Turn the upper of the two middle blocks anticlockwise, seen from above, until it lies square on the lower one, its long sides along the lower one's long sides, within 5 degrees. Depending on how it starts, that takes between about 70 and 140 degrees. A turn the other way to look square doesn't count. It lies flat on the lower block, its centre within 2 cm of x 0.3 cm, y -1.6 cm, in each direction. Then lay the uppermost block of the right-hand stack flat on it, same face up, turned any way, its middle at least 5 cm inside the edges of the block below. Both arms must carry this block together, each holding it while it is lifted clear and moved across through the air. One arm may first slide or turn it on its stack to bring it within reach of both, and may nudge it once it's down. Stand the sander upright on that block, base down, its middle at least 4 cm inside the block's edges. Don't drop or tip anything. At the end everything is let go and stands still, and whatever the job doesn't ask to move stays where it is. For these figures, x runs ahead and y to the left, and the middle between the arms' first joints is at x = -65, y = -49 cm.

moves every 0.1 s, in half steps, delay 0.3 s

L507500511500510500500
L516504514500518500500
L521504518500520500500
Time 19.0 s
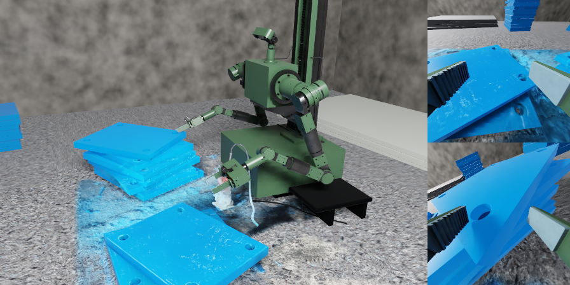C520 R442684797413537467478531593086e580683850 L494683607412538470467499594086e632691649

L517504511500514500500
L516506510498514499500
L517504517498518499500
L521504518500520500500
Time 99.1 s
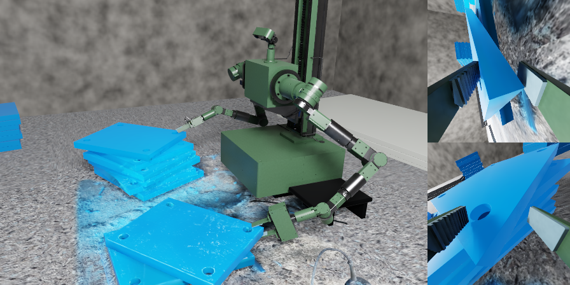C520 R442684797413537467478531593086e580683850 L542726589409541508541591498052e673658620

L497496508
L497496508
L497496508
L497496508
L497496508
L497496508
L497496508
L497494508
L497496509
L497496508
L499496508
L499496508
L499496508
L499494508
L501496509
L502496507
L502494507
L504494508
L504496508
L504496508
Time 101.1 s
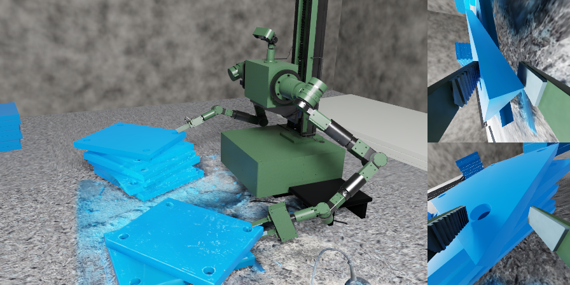C520 R442684797413537467478531593086e580683850 L542726590409541509540591498052e673658620

L504496506
L505496504
L500500500500500500490
L500500500500500500490
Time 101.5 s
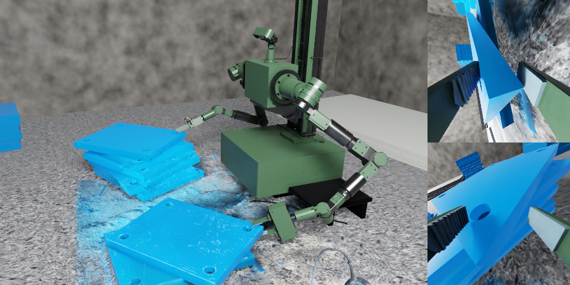C520 R442684797413537467478531593086e580683850 L542726592409540510540591497052e674658620

L501508503
L499504502
L500500500500500500530
L502500501500500500530
L502502501498500499523
L500500500
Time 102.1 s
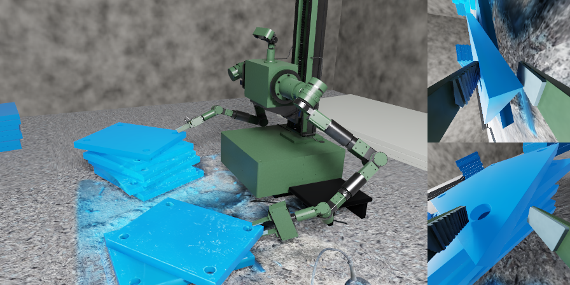C520 R442684797413537467478531593086e580683850 L543726592409540510540591497058e674658620

hold
hold
hold
L509496499
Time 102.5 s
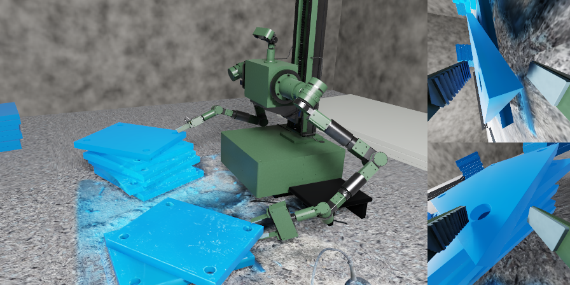C520 R442684797413537467478531593086e580683850 L543726592409540510540592497081e675657621

L520492499
L537482499
L550472497
L545454510501498498500
L535436521499496497500
L510426536499492496500
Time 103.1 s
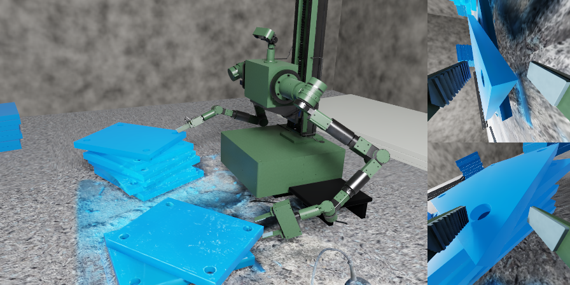C520 R442684797413537467478531593086e580683850 L549722591409541511540591497081e679652623

L488420545498490495500
L469432555498492495500
L456448561499490496500
L443468569499490496500
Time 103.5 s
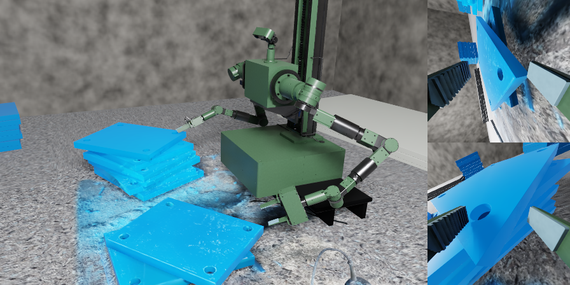C520 R442684797413537467478531593086e580683850 L551706597409542505542591498081e686642624

L432482575499490496500
L426488575499490496500
L423488576501490496500
L423486576501490498500
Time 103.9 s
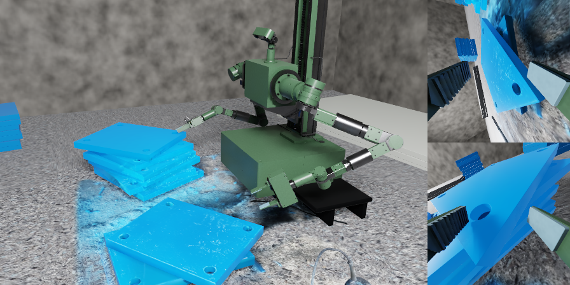C520 R442684797413537467478531593086e580683850 L540699612411546498546589502081e683641615

L421484575501490498500
L420486573501490498500
L418486572501488498500
L413492564503488499500
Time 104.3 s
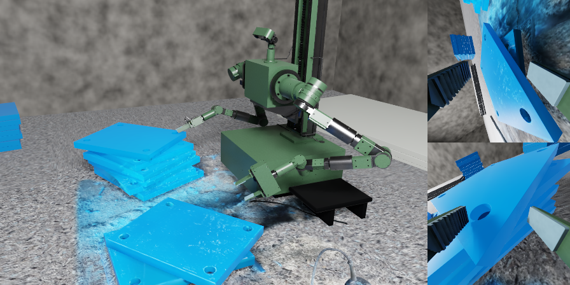C520 R442684797413537467478531593086e580683850 L525698628413549491549587505081e666657607

L409496556502490501500e381598576
Re500500500 L445496529500494500500e435554555
Re500500500 L482496508e489520541
L457508512502496501500
